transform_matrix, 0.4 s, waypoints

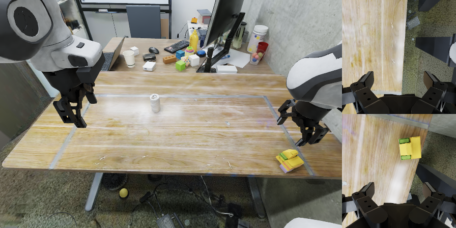R 361 -379 184, -1 0 -100, -98 -22 1, 85. L 330 258 305, 1 -2 -100, -100 -3 -1, 85. Camera 24 25 626, 69 0 -72, 1 -100 1
right matrix: 0.220 -0.975 -0.010 0.361 -0.975 -0.220 0.004 -0.379 -0.006 0.009 -1.000 0.184; gripper: 0.085
left matrix: 0.032 -0.999 0.007 0.330 -0.999 -0.033 -0.016 0.258 0.016 -0.007 -1.000 0.305; gripper: 0.085

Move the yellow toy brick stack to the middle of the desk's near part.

right matrix: 0.332 -0.943 -0.003 0.338 -0.943 -0.332 0.003 -0.453 -0.004 0.002 -1.000 0.112
